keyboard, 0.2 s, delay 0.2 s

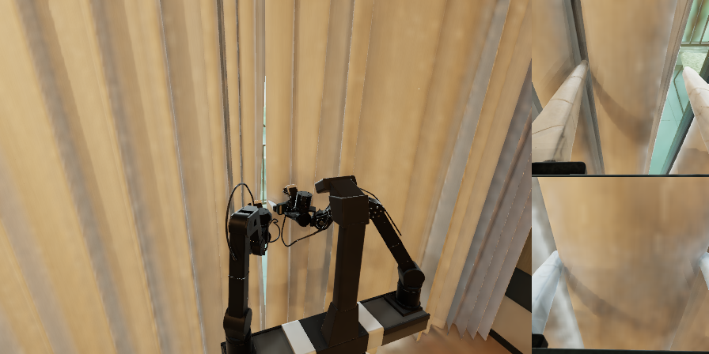R 71 475 1003, -38 0 93, 93 -1 38, 98. L -59 530 989, -27 0 96, 96 1 27, 69. Camera 929, 0 34 94, 100 0 0

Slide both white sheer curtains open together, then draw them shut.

R> f1 L> x1
